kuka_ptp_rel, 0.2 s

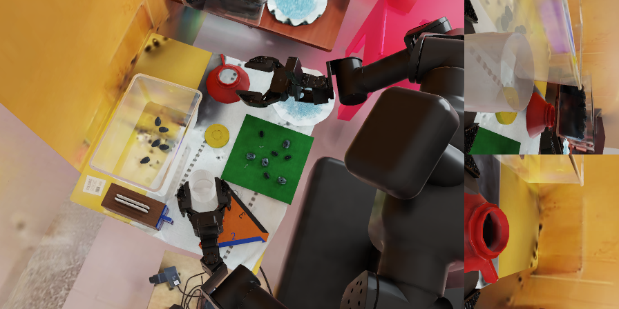R joints 12 -42 32 -85 -38 -28 -20, 444 -320 53, 97 3 -23, 3 -100 0, 82. L joints -12 21 -35 -63 16 -22 -38, 441 6 40, 45 -87 -21, -89 -46 0, 71. Camera 252 300 1317, 10 -29 -95, -95 -32 0

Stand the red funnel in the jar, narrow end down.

R: PTP_REL {A1 -1.45, A2 0.77, A3 0.16, A4 1.27, A5 -0.12, A6 0.55, A7 0.57}
R: GRIP(82.4)
L: GRIP(29.3)
